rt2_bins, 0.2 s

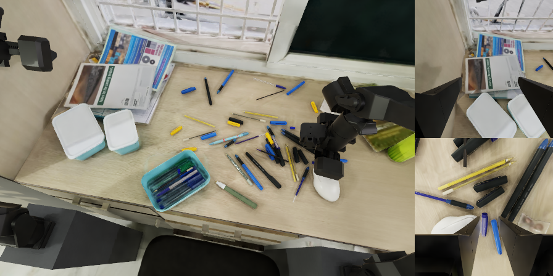R 305 -327 37, -3 -1 -100, 98 -17 -3, 27. L 355 399 276, 74 2 -67, 0 -100 -2, 86. Camera 15 -43 600, 48 6 -88, 13 -99 0

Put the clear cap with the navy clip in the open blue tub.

0 126 129 126 127 128 123 200 128 128 128 128 128 128 0
